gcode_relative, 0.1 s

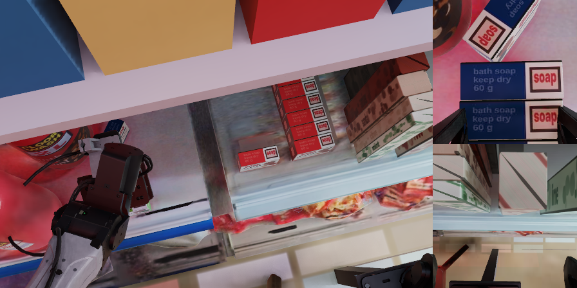R 192 -358 304, 44 0 -90, 0 -100 0, 98. L 312 182 65, 48 2 -88, 3 -100 -1, 68. Camera 130 41 885, 24 -6 -97, -23 -97 0

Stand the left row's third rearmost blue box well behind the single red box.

T2 G91 G1 X-0.3 Y0.2 Z8.8 A0.0 B0.0 C0.0 S62.8
